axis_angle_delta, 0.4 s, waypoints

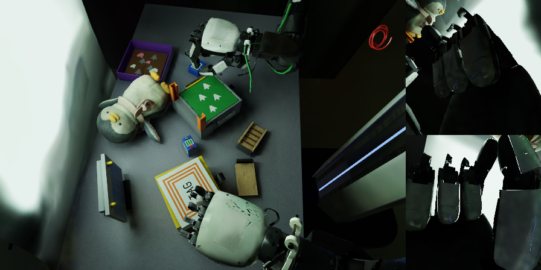R 481 -111 121, 63 46 -63, -78 42 -46, 4, tips 42 88 65, 44 58 69, 24 75 5, 38 73 -10, 51 70 -25. L 437 282 188, 8 -74 -67, 93 -19 31, 35, tips 34 -99 75, 37 -39 78, 22 -73 12, 37 -72 -1, 51 -71 -14. Camera 461 380 678, 1 -46 -89, -100 -2 0

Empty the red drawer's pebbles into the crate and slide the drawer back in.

right position: -1.5 -0.3 0.6; rotation: -0.47 -0.56 0.69 18.1; gripper: 1.7; thumb: 0.0 0.2 0.1; index: 0.0 -0.2 0.1
left position: 0.0 0.0 0.0; rotation: -0.98 0.12 -0.13 0.4; gripper: 4.0; thumb: 0.0 0.0 0.0; index: 0.0 -0.2 -0.1
